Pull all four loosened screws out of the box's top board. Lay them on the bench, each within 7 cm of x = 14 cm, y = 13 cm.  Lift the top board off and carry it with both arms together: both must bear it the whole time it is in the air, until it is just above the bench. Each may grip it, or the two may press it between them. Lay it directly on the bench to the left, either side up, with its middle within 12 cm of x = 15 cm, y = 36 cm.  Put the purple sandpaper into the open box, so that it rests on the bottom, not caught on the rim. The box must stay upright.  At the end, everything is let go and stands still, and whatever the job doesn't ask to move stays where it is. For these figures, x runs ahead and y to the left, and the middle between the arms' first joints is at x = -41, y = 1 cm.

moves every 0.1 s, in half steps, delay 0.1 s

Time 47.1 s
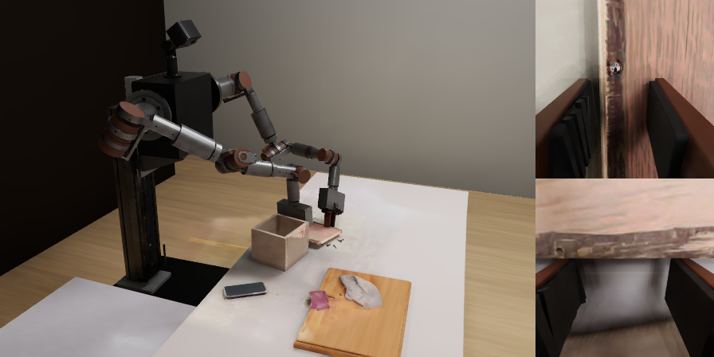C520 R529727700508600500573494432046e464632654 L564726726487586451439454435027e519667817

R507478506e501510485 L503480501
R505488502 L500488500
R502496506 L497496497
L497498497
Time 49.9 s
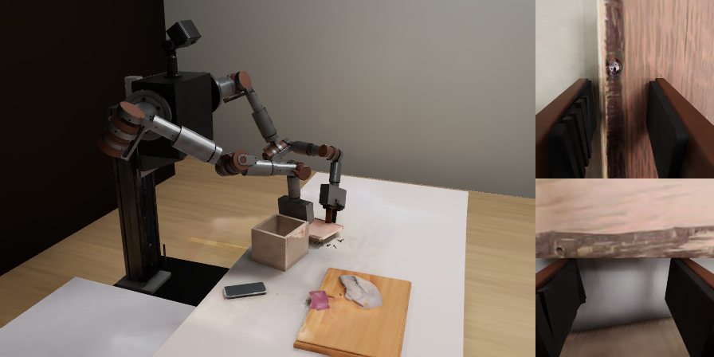C520 R530724702510599503573495432046e464633652 L566723728487586451439455435027e520665818

R527496537515500490500 L525494527
R529496538517500487500 L528494530501500504500
R530494540519500487500 L529494532
R532496539519500487500 L531494531501500502500
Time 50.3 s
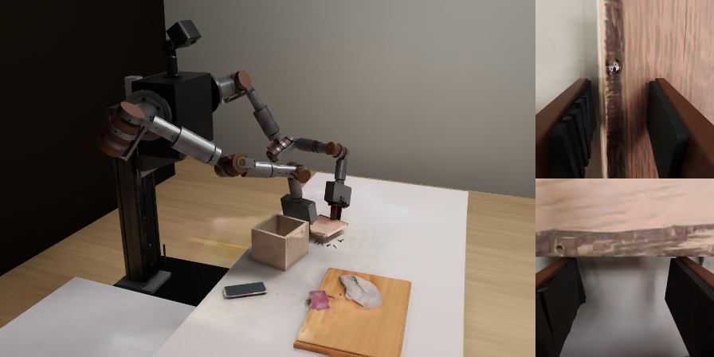C520 R536724709518597514572496431046e464635652 L572722735486587452439454435027e524662820

R532496539518502485500 L529494532501500504500
R530496540518502485500 L528494530501500504500
R526504535518500485500 L527502526
R523510532517500487500 L524508523501500502500
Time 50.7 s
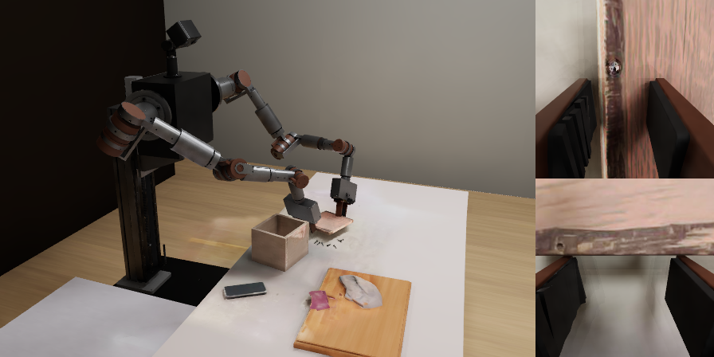C520 R543724717529592526571498430046e462638651 L578722742484587454438455436027e528658822

R515520522515500488500 L512518515
R509522514515500488500 L507526506
R502522506509500490500 L501526502e496504484
R499518503506500493500 L497522497e494504483
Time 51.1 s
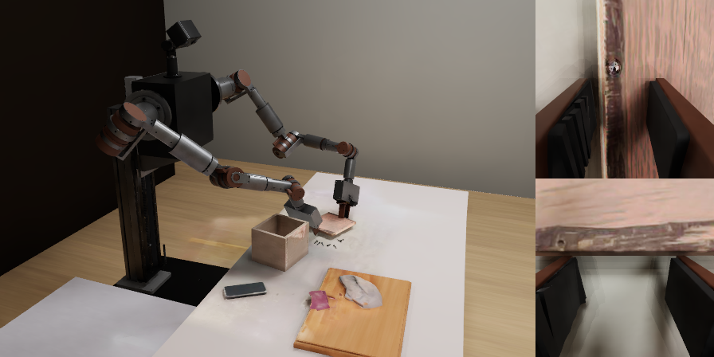C520 R546729721537586535571499429046e459643650 L581726745484587454438455436027e529657822

R501510504505498496500 L496516495
R500500500500500500500 L500500500
R500500500500500500500 L500500500
R489494504
